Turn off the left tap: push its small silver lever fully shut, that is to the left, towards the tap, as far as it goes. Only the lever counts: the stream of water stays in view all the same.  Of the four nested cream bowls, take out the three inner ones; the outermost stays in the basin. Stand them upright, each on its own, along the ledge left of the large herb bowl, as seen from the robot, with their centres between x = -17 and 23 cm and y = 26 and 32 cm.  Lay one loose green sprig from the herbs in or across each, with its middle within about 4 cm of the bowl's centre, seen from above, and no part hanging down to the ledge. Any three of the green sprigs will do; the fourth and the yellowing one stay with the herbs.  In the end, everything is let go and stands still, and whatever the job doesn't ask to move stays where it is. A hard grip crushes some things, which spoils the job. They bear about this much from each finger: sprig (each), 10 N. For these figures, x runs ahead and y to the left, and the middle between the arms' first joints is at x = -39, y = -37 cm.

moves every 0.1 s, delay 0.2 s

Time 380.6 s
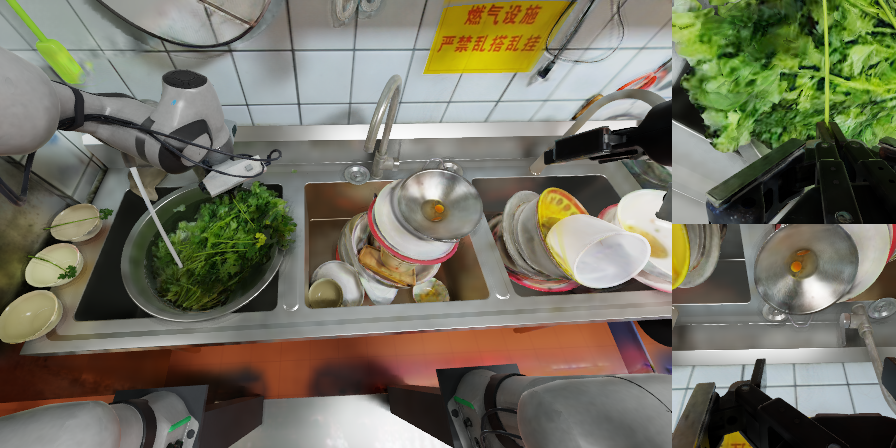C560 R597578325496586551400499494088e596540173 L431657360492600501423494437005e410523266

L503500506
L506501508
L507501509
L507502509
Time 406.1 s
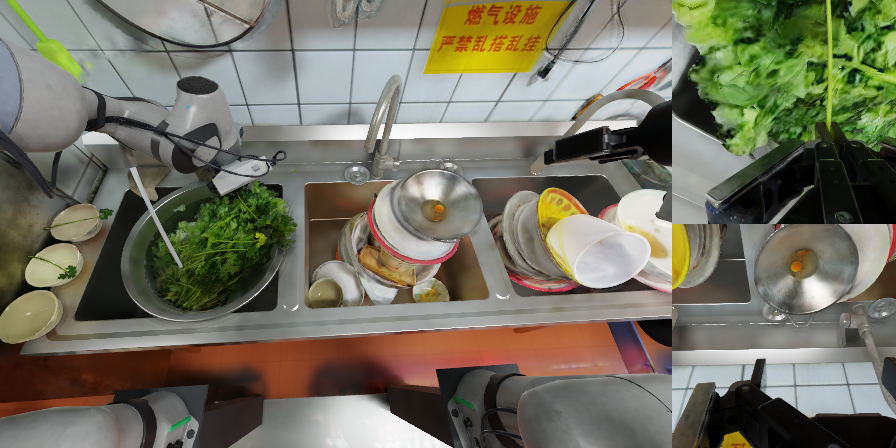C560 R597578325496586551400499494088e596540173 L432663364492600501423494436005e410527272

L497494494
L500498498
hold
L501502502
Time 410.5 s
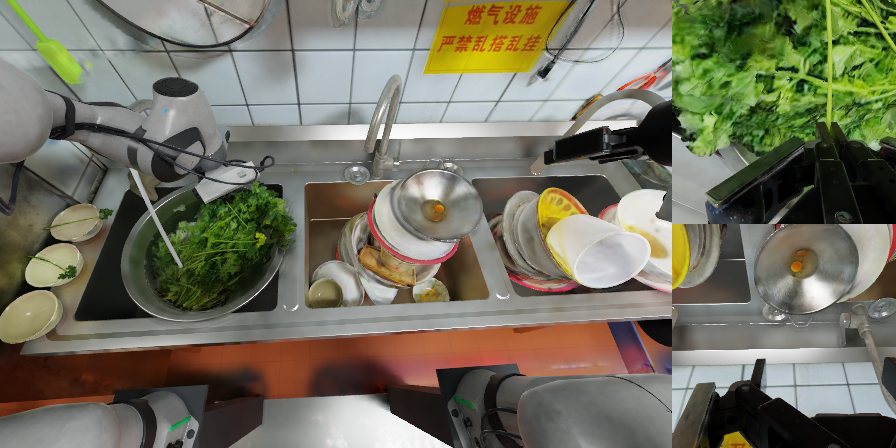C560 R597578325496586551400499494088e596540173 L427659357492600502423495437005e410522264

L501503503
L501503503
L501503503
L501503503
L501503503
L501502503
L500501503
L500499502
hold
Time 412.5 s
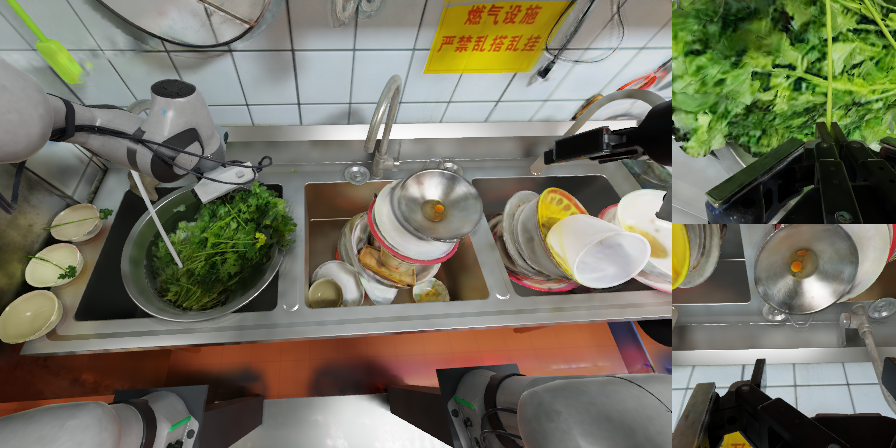C560 R597578325496586551400499494088e596540173 L426660357493600501423495436005e409523265

L496493489
L497493491
L497493491
L498494492
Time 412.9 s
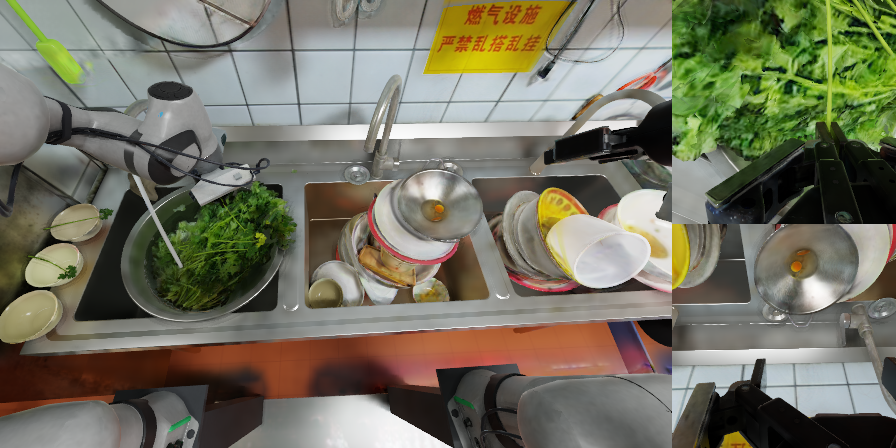C560 R597578325496586551400499494088e596540173 L425660355493600500423494436005e409522265

L498495494
L498497497
hold
hold
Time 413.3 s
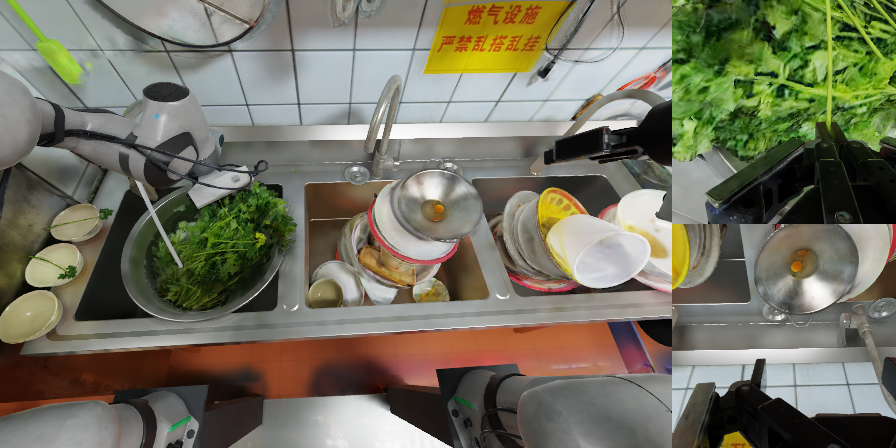C560 R597578325496586551400499494088e596540173 L425659353492600501423495437005e410521262

L501502502
L501503502
L501503502
L501503502
L501503502
L501503502
L501503502
L501502502
L501502502
L500501503
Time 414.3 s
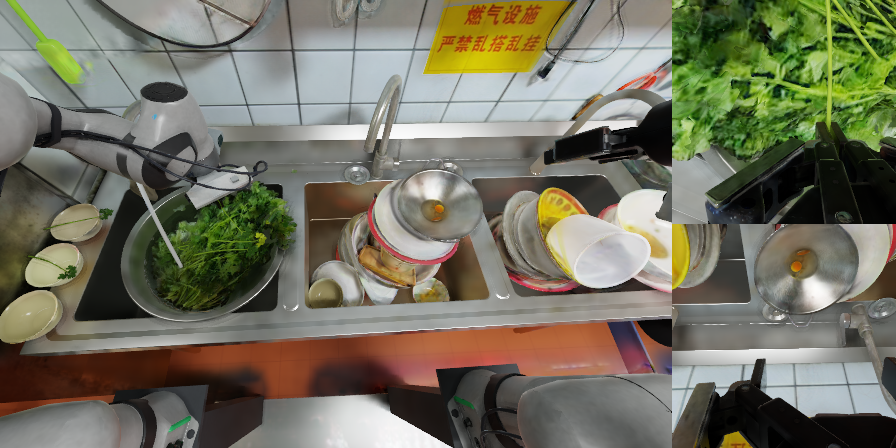C560 R597578325496586551400499494088e596540173 L424658353492600502423495437005e410520261

L500500503
L500499503
L500499502
hold
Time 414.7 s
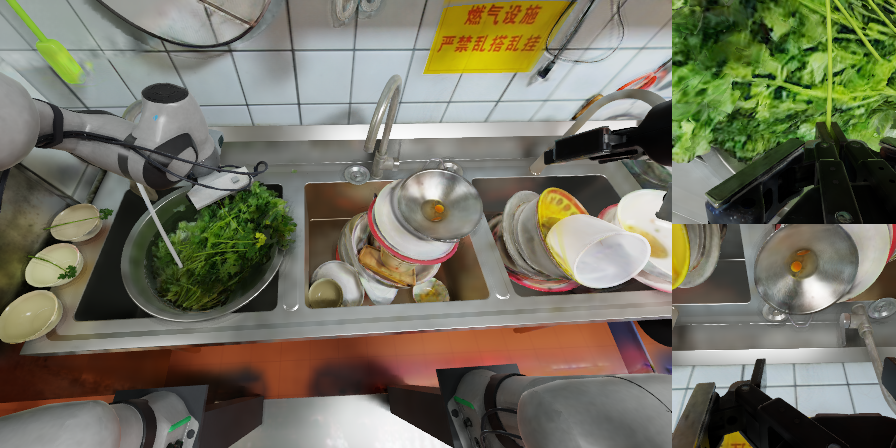C560 R597578325496586551400499494088e596540173 L425659353492600502423495437005e410521262

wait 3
L497500496
L495499493
L493499491
L493498489
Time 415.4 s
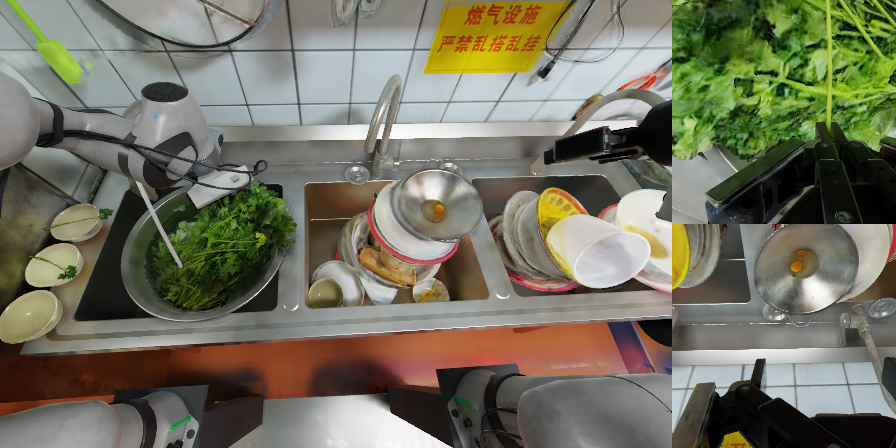C560 R597578325496586551400499494088e596540173 L424659354492600502423495437005e409521262

L492498486
L492497485
L492496486
L494494488
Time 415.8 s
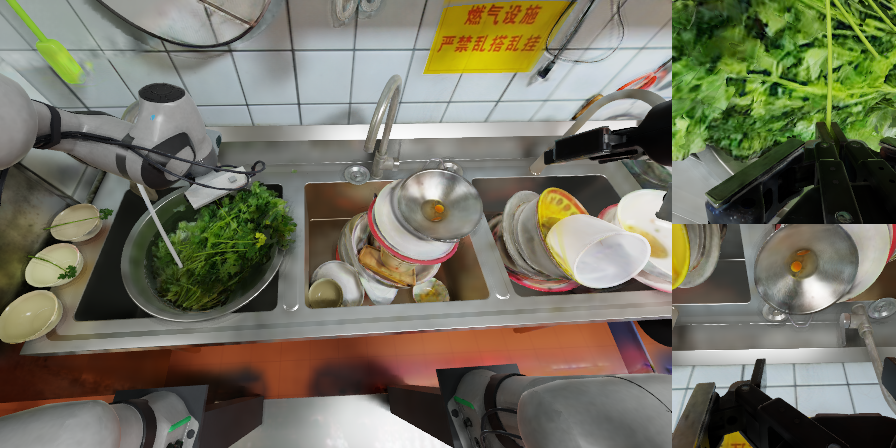C560 R597578325496586551400499494088e596540173 L423659353493600501423495437005e409521262

L495493490
L496492491
L497492491
L497492491
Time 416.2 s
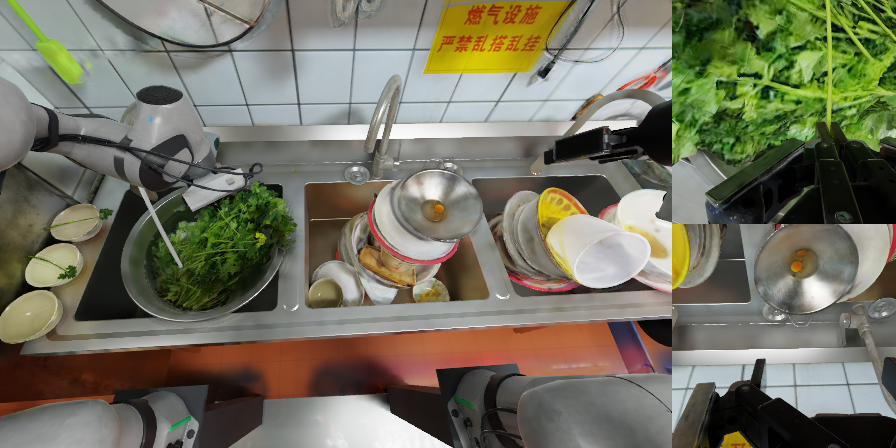C560 R597578325496586551400499494088e596540173 L422660352493600500423494437005e409521262

L497493492
L497494494
L499497496
hold
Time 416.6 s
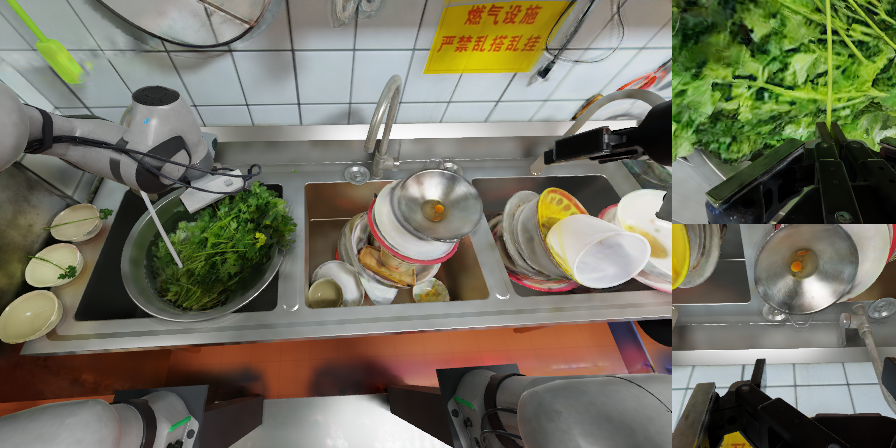C560 R597578325496586551400499494088e596540173 L421659350492600501423495437005e410520259

L501502501
L502503502
L502503503
L502502503
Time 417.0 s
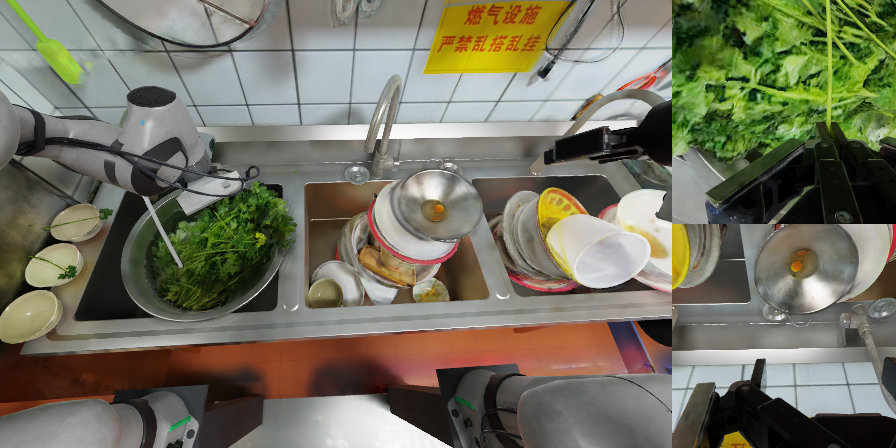C560 R597578325496586551400499494088e596540173 L421658349492600502423495436005e410519257

L502503503
L502502503
L502502503
L502502503
L502502503
L502502503
L501501503
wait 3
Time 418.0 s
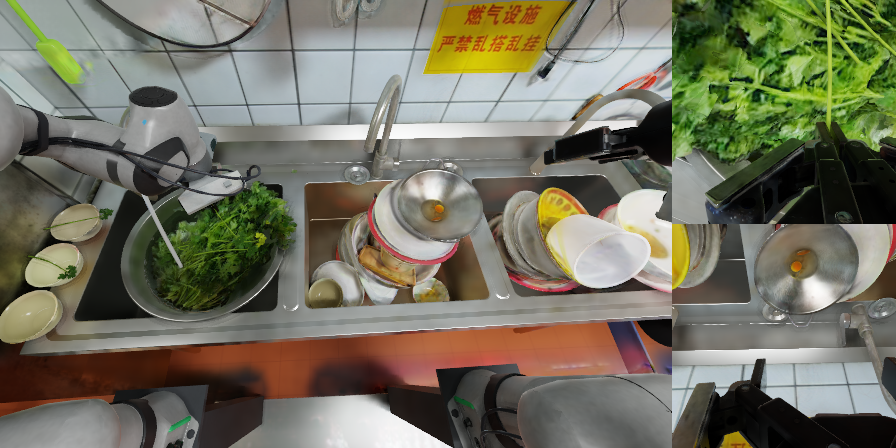C560 R597578325496586551400499494088e596540173 L421658349492600502423495437005e410519258

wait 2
L497499495
L495499492
L493498490
L492498488
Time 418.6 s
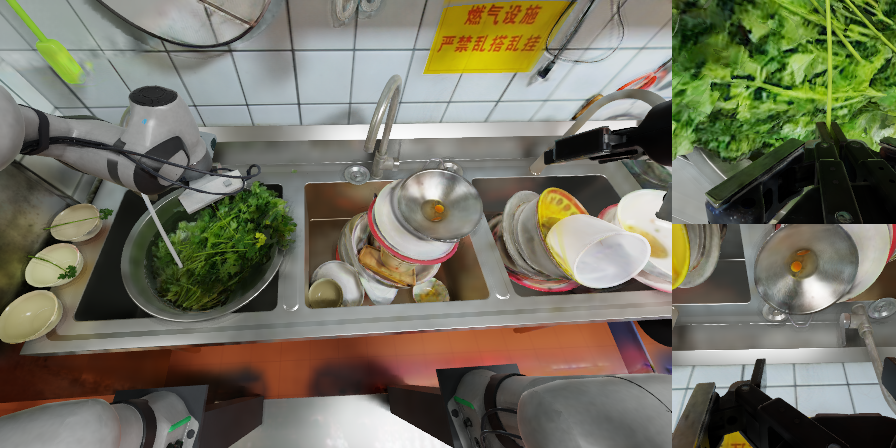C560 R597578325496586551400499494088e596540173 L421658350492600502423495436005e410519259

L492497486
L492496485
L493495486
L494493488
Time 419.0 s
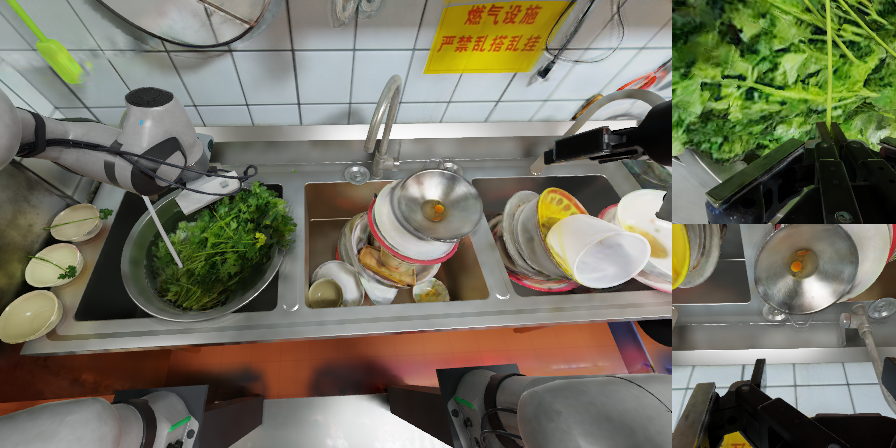C560 R597578325496586551400499494088e596540173 L420659349493600501423495436005e409519258

L495493489
L496493491
L497493491
L497493492
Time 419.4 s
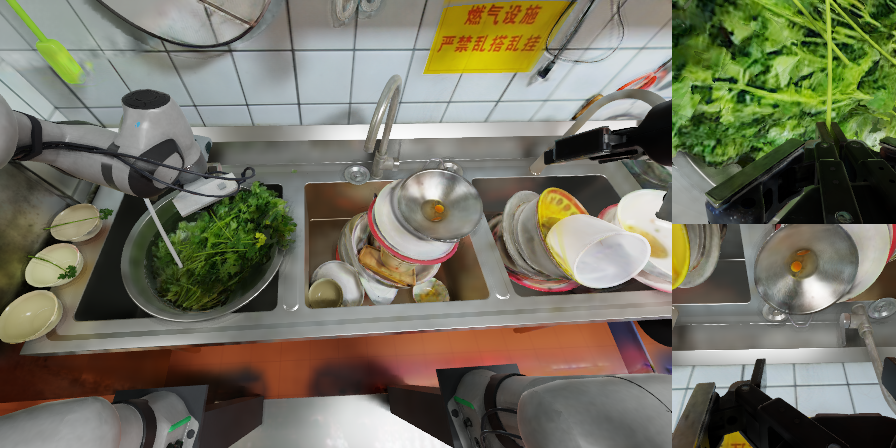C560 R597578325496586551400499494088e596540173 L419659347493600500423495436005e409519258

L497493492
L497494492
L498495494
L498497497
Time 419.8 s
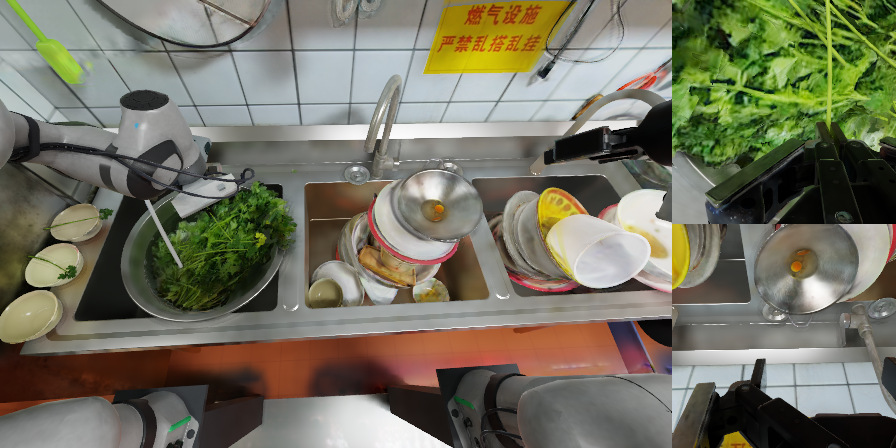C560 R597578325496586551400499494088e596540173 L418659346493600501423495437005e409518257

hold
hold
L501502502
L501502502
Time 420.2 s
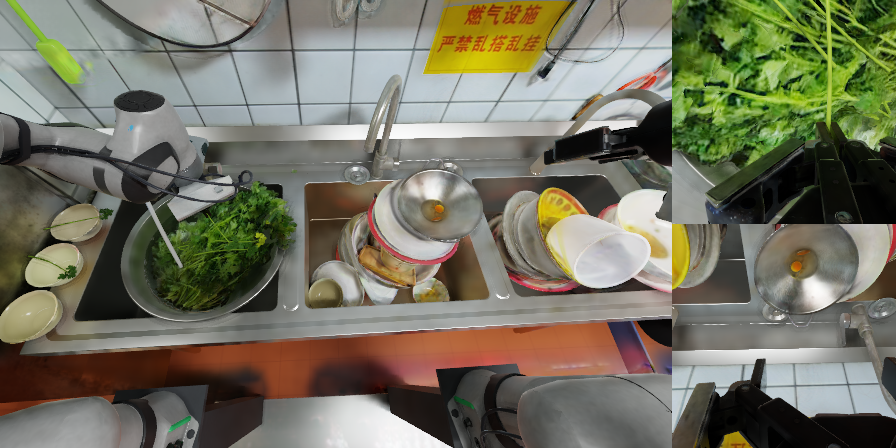C560 R597578325496586551400499494088e596540173 L418657345492600502423495437005e410517254

L501502502
L501502502
L501502502
L501502502
L501502502
L501502502
L501502502
L501502502
L501502503
L500501503
L500501502
hold
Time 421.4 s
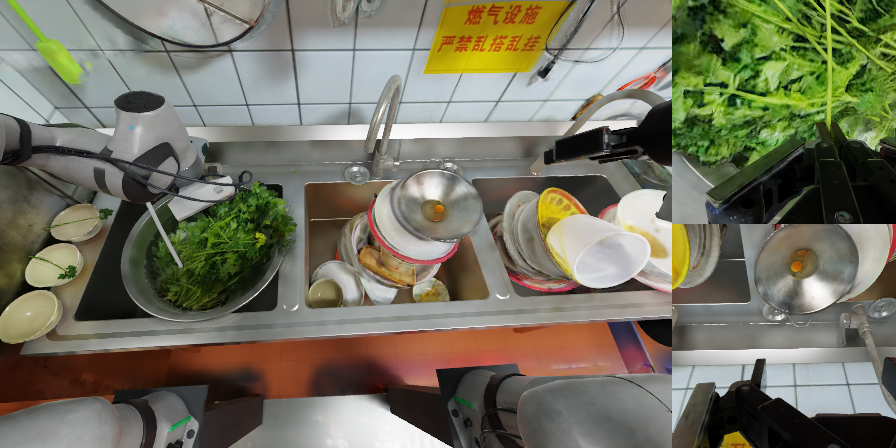C560 R597578325496586551400499494088e596540173 L418657345492600502423495436005e410517254

hold
L498499497
L496498494
L494498492
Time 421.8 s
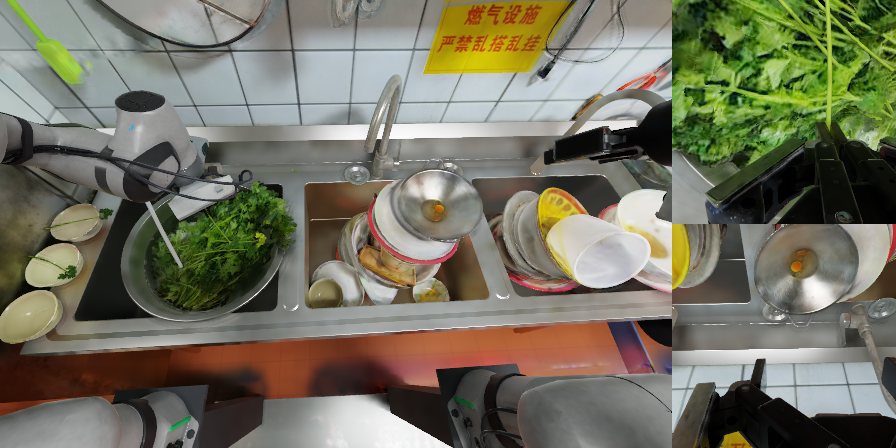C560 R597578325496586551400499494088e596540173 L418658345492600501423495436005e410518255

L493497489
L492497487
L492496485
L492495485
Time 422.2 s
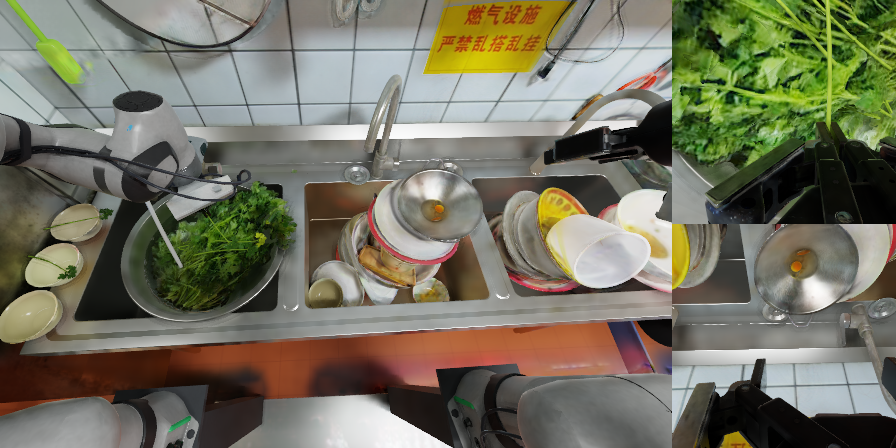C560 R597578325496586551400499494088e596540173 L417658345493600501423495437005e410518255

L493494487
L494493488
L494492489
L495492490
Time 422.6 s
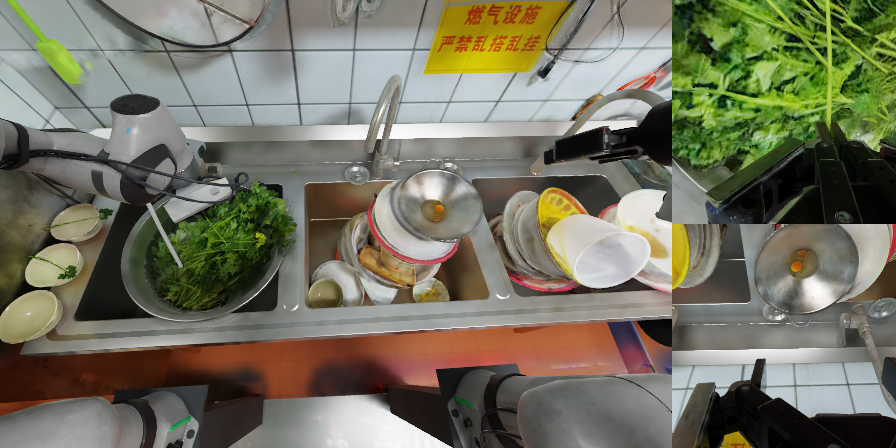C560 R597578325496586551400499494088e596540173 L416659344493600500423495437005e410517255

L495492490
L495493491
L496494493
L497497496
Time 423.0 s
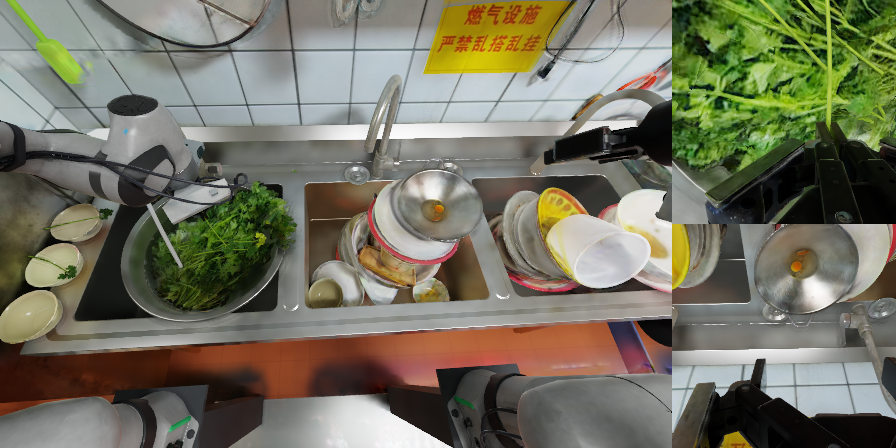C560 R597578325496586551400499494088e596540173 L415658342493600501423495437005e410517253

hold
L502502501
L503503503
L503503503
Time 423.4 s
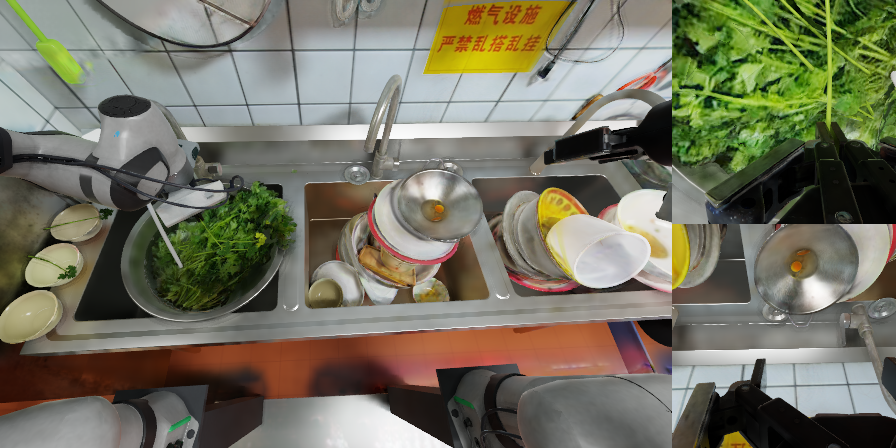C560 R597578325496586551400499494088e596540173 L414656341492600502423495436005e411516250

L503503503
L502503503
L501503503
L501503503
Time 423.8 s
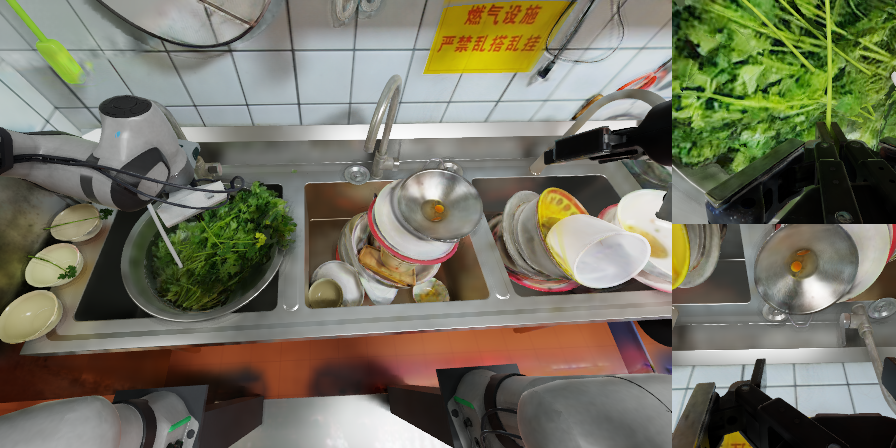C560 R597578325496586551400499494088e596540173 L414656341492600502423495437005e411516250

L501503503
L501502503
L501501503
L500500503
hold
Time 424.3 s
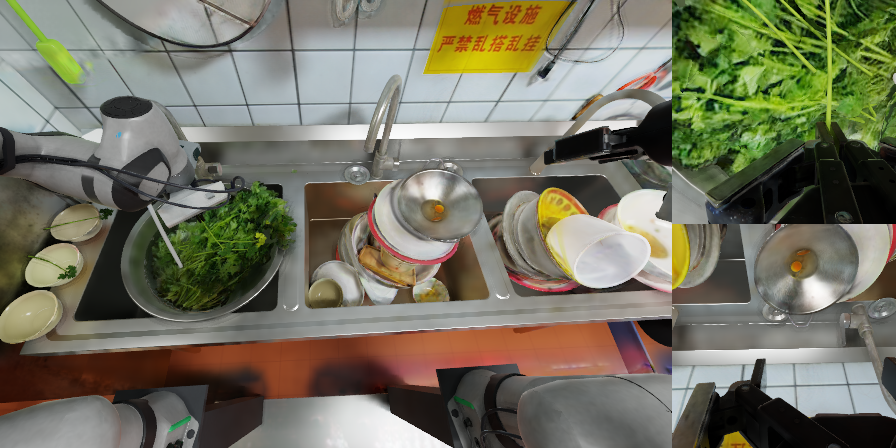C560 R597578325496586551400499494088e596540173 L415657341492600502423495437005e411516251

hold
hold
hold
hold
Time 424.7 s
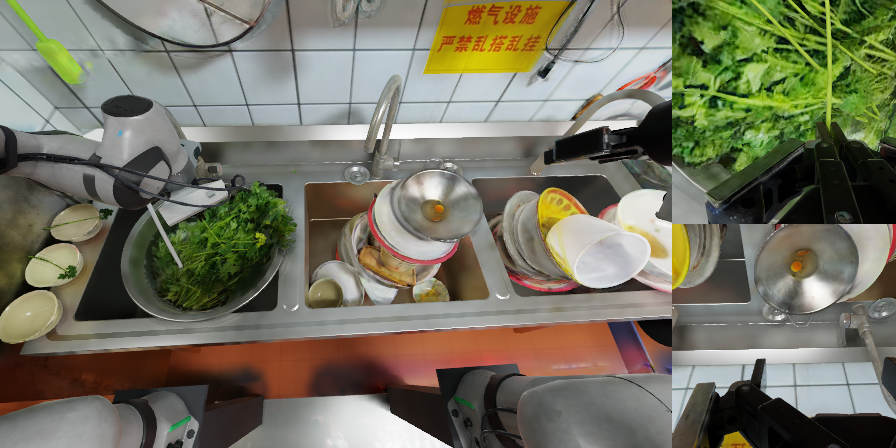C560 R597578325496586551400499494088e596540173 L415657342492600502423495436005e410516251

L497499495
L495499492
L493498490
L492498488
L492497486
L491496485
L492495486
L493494488
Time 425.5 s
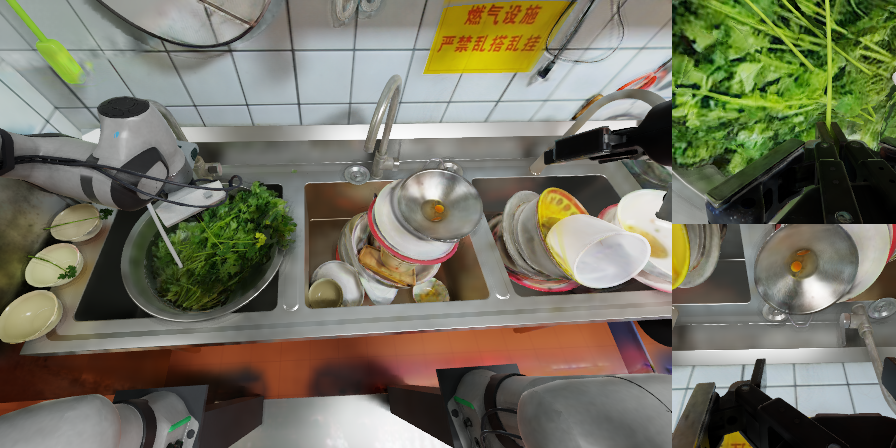C560 R597578325496586551400499494088e596540173 L413658340493600500423495436005e410516251

L495493490
L496492491
L496493492
L496493493
